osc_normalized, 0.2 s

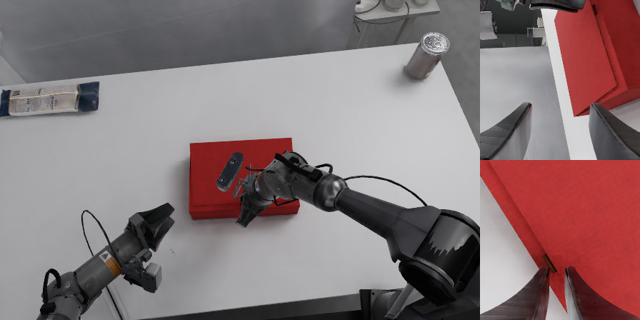R 270 -29 97, 17 26 -95, 80 -59 -2, 12. L 229 147 161, 63 -72 -29, -20 21 -96, 42. Camera -2 3 875, 43 -3 -90, -12 -99 -3

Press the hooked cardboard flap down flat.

[-0.082, -0.087, 0.082, 0.046, -0.037, -0.005, 0.15, 0.000, 0.000, 0.000, 0.000, 0.000, 0.000, 0.14]
